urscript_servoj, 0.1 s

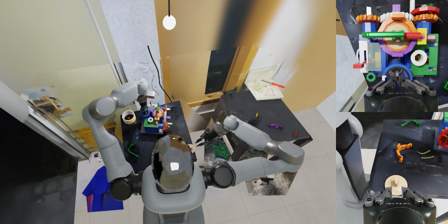R joints -144 -9 84 111 40 3 -60, 296 -201 64, -11 70 -71, 99 16 1, 22. L joints 122 73 -62 -78 -60 22 61, 546 149 139, 1 1 -100, -99 14 -1, 7. Camera -173 16 1247, 54 -3 -84, -8 -100 -2
servoj([-2.5177, -0.1608, 1.4602, 1.9353, 0.6955, 0.0605, -1.0441]) # right
rq_move(199) # right
servoj([2.1262, 1.2712, -1.0804, -1.3552, -1.0404, 0.3780, 1.0713]) # left
rq_move(238) # left

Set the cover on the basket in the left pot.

servoj([-2.5674, -0.1774, 1.4315, 1.9655, 0.6909, 0.0581, -0.9234]) # right
rq_move(202) # right
servoj([2.1254, 1.2712, -1.0799, -1.3565, -1.0408, 0.3781, 1.0700]) # left
rq_move(255) # left
